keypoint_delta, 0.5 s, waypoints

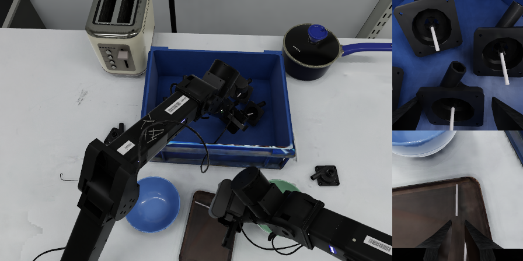R 53 741 163, -52 83 21, 38 0 92, 14. L 87 739 422, 38 87 32, 67 -2 -75, 64. Camera 776, 0 90 44, 100 0 0

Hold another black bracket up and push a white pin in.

R500500500502500504498500496 L486459494495501501505501493
